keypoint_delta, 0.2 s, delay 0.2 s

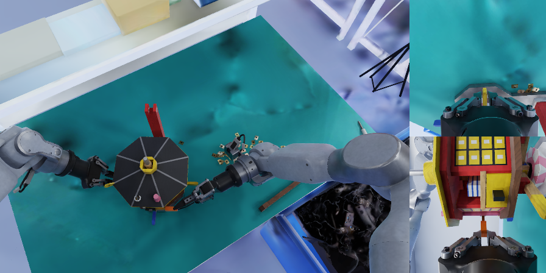R -76 783 178, -87 1 -49, -1 100 3, 11. L -258 842 270, 57 82 0, 3 -2 100, 13. Camera 906, 0 89 45, 100 0 0

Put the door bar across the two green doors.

R492500500500510501500489500 L500500500500500496500500505
